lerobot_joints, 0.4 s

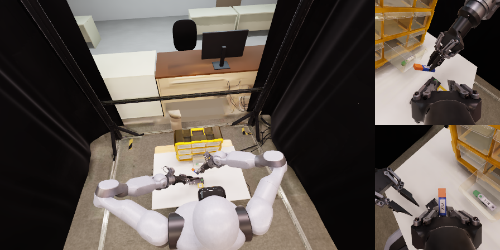R joints 26 49 -88 98 99 -33 -8, 430 -16 125, 5 53 -85, 77 -57 -31, 19. L joints -22 -31 99 -110 -87 1 12, 372 26 150, 18 -81 -56, -78 -47 41, 28. Camera -80 74 1383, 63 -3 -78, -9 -100 -3
{"right_j1.pos": 26.0, "right_j2.pos": 49.3, "right_j3.pos": -88.3, "right_j4.pos": 98.3, "right_j5.pos": 98.8, "right_j6.pos": -33.0, "right_j7.pos": -7.6, "right_grip.pos": 21, "left_j1.pos": -22.5, "left_j2.pos": -31.4, "left_j3.pos": 98.7, "left_j4.pos": -109.7, "left_j5.pos": -87.2, "left_j6.pos": 0.7, "left_j7.pos": 11.9, "left_grip.pos": 31}

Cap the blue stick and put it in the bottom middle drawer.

{"right_j1.pos": 34.6, "right_j2.pos": 58.4, "right_j3.pos": -94.6, "right_j4.pos": 88.6, "right_j5.pos": 85.1, "right_j6.pos": -36.2, "right_j7.pos": -23.2, "right_grip.pos": 7, "left_j1.pos": -21.1, "left_j2.pos": -38.0, "left_j3.pos": 97.6, "left_j4.pos": -100.3, "left_j5.pos": -74.1, "left_j6.pos": -2.1, "left_j7.pos": 18.9, "left_grip.pos": 32}
